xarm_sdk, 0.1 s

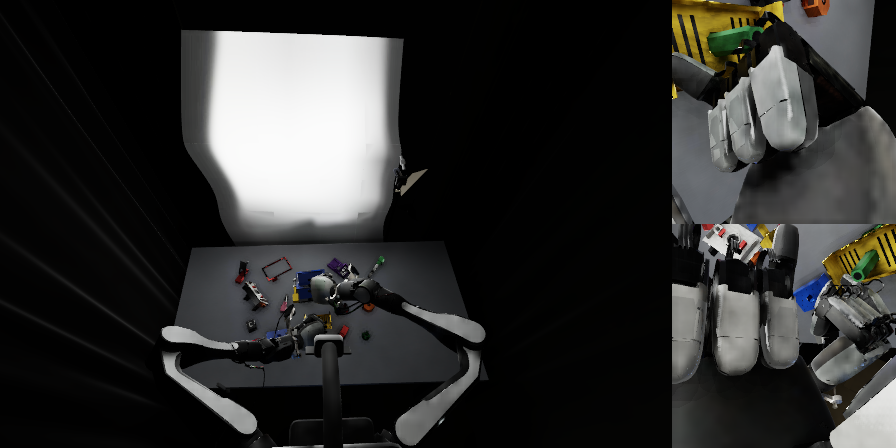R 449 -37 181, 23 -20 -95, -18 -97 16, 90, tips 25 135 74, 29 17 84, 25 75 10, 40 75 -2, 55 74 -17. L 361 70 50, 20 13 -97, 17 -98 -9, 2, tips 35 -87 65, 34 -56 67, 16 -73 11, 30 -72 -4, 44 -72 -18. Camera -43 -9 1192, 62 -3 -79, -2 -100 3
right.set_servo_cartesian([449.3, -36.9, 181.2, 170.6, -14.7, -8.2])
right.set_gripper_position(805)
right.move_thumb(25.2, 134.9, 74.5)
right.move_index(29.4, 17.5, 84.2)
right.move_middle(24.9, 74.9, 10.0)
right.move_ring(40.0, 74.7, -1.7)
right.move_little(55.1, 74.2, -17.3)
left.set_servo_cartesian([361.0, 70.0, 49.5, -174.7, -12.6, 8.9])
left.set_gripper_position(21)
left.move_thumb(35.5, -86.6, 65.4)
left.move_index(34.1, -56.2, 67.1)
left.move_middle(16.3, -72.8, 11.0)
left.move_ring(30.4, -72.4, -3.6)
left.move_little(43.8, -71.8, -17.8)

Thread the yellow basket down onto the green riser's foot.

right.set_servo_cartesian([449.6, -37.2, 181.1, 170.6, -14.7, -8.2])
right.set_gripper_position(849)
right.move_thumb(25.3, 134.2, 74.6)
right.move_index(29.6, 18.1, 84.3)
left.set_servo_cartesian([360.7, 69.0, 35.3, -174.7, -12.6, 8.9])
left.set_gripper_position(0)
left.move_thumb(35.4, -86.5, 65.1)
left.move_index(34.1, -56.1, 67.1)
